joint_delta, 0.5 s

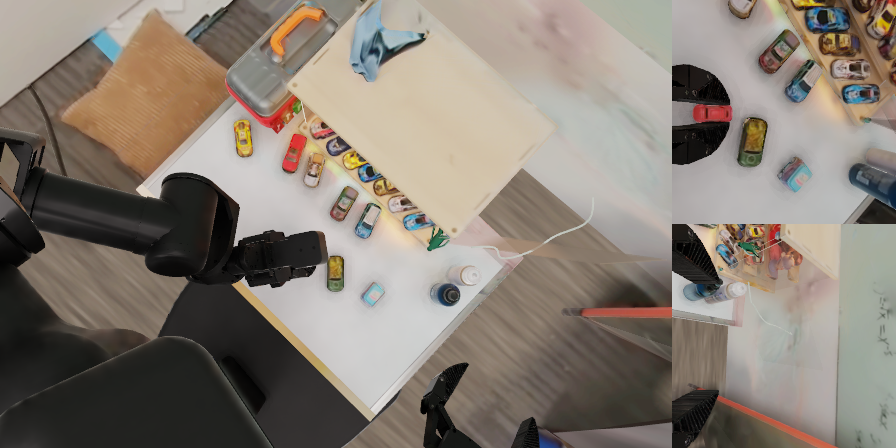R joints 58 -14 -2 -143 -9 25 -2, 269 -227 257, 81 11 -58, 15 -99 2, 105. L joints 10 39 -50 -109 38 39 28, 190 96 35, 36 -24 -90, -54 -84 0, 18. Camera 208 26 1097, 6 7 -100, 74 -67 -1

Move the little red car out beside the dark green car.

L493486491537484479485486
